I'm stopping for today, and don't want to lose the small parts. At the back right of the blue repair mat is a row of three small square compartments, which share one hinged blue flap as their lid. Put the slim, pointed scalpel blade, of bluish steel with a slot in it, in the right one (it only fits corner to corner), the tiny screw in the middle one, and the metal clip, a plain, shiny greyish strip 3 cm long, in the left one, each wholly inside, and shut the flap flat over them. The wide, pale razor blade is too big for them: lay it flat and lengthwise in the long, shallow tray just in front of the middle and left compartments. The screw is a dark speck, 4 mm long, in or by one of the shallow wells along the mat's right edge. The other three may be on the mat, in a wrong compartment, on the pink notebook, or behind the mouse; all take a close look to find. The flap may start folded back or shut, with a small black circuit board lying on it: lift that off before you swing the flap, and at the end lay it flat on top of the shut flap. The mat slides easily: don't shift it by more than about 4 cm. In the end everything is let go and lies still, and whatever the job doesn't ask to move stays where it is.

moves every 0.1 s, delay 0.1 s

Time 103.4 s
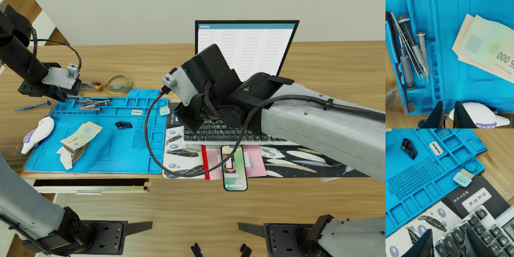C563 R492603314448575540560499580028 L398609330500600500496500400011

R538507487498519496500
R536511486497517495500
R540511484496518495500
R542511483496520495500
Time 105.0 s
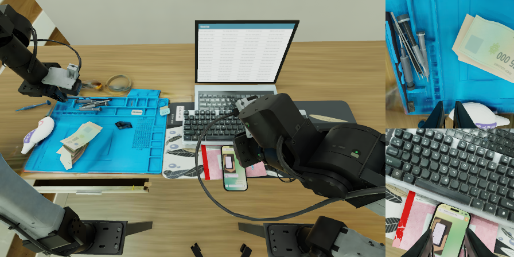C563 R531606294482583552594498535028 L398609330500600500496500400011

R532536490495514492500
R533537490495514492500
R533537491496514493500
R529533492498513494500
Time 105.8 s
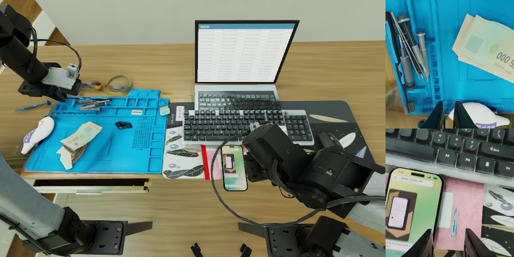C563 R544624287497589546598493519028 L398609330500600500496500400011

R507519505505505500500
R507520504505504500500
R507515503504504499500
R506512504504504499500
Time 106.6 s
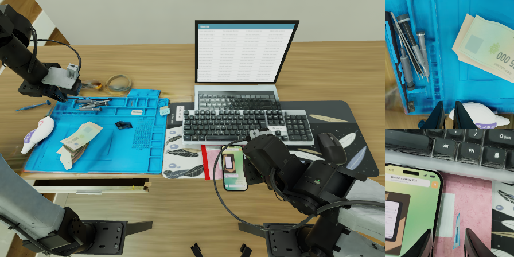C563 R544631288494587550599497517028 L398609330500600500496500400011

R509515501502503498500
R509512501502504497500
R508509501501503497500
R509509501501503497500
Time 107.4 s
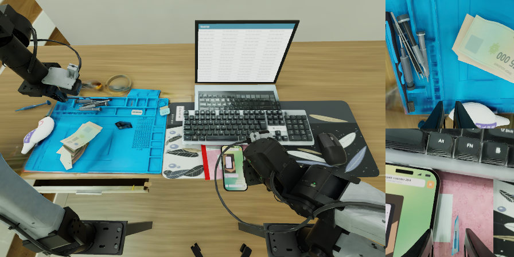C563 R545634288495586551599496515028 L398609330500600500496500400011

R503502500
hold
hold
hold
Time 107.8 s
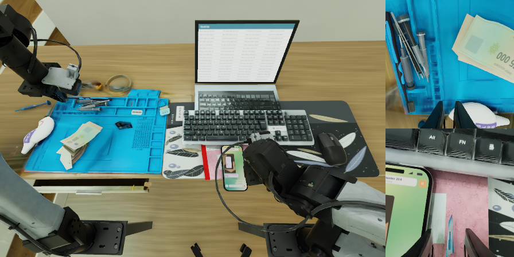C563 R546635288498585552599494514028 L398609330500600500496500400011

hold
hold
R500503499500501501495
R501506498501502502495
R501508498502502502494
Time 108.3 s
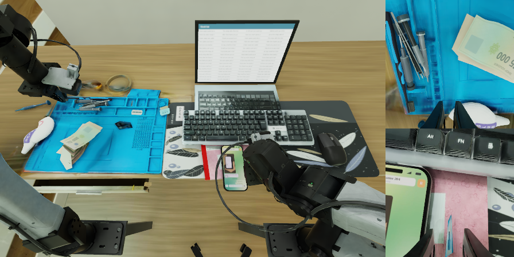C563 R546635288498585552599495513024 L398609330500600500496500400011

R500506499502502502494
R497502501503501502500
R496500503503500503500
R496500502502500502500
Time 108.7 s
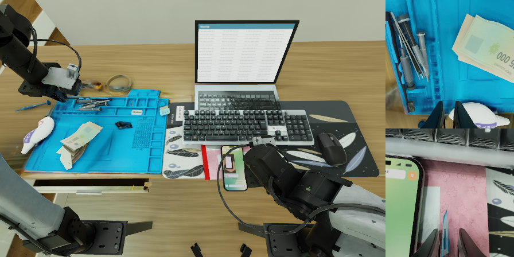C563 R547638287498585553599495511018 L398609330500600500496500400011

R497500501
R497500502
R497500501502499501500
R498501501
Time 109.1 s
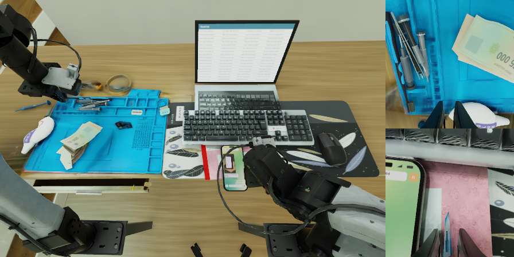C563 R547638288498584554599496510018 L398609330500600500496500400011

hold
R498499501
R498500501501499502500
R498501500
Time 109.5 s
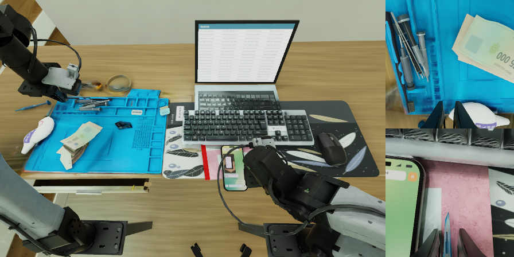C563 R547639288497584554599497510018 L398609330500600500496500400011

R498502500502499502500
R498503499
R499505499
R500504498
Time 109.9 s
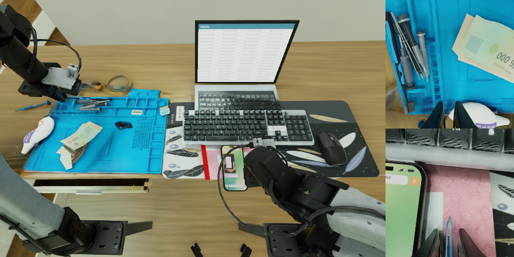C563 R546639289496582557599498510017 L398609330500600500496500400011

R500504497
R501504496
R501505496
R501504496
R501504496
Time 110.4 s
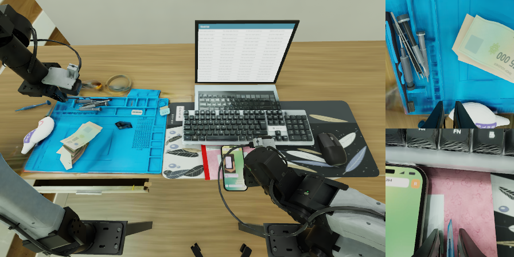C563 R546639289495582558600499510017 L398609330500600500496500400011

R501504495
R501504495
R501504496498499500495
R501504496498499500495
R502504496498499499494
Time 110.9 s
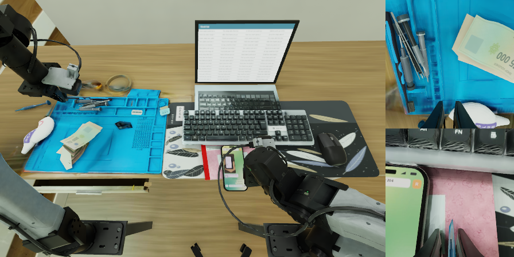C563 R546639289494581558599500510014 L398609330500600500496500400011

R502504495498499499495
R503504495498499498495
R504504495498500498495
R505504495498500497495
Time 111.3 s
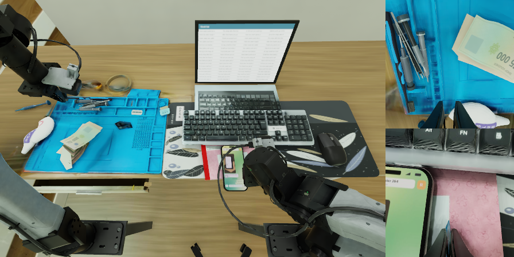C563 R545639289493581558599501511004 L398609330500600500496500400011

R505504495498500497500
R504503496
R504503496
R504503496498500498507
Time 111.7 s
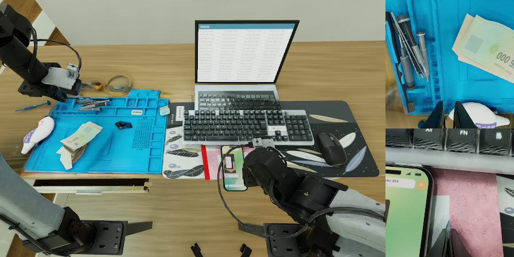C563 R545639289493581558599501511004 L398609330500600500496500400011

R504503497
R503503497
R503503497
R503503497
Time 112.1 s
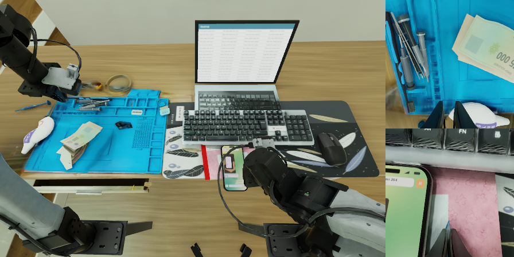C563 R545639289493581558599500511004 L398609330500600500496500400011

R503503497
R503503497
R503503498
R503495498497500498500
R503486498496500496500
R501478498494500495500
R497470502495500496500
R491462508498500499500
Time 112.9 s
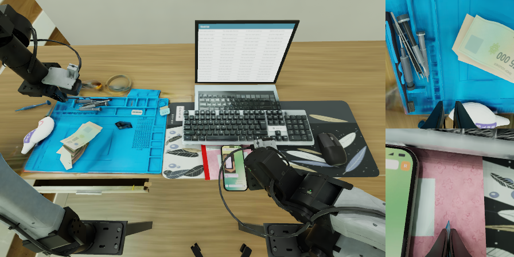C563 R550638284503587549599491511004 L398609330500600500496500400011

R487457513501500502500
R481457517502499502500
R477457520502498502500
R465464529504495504500
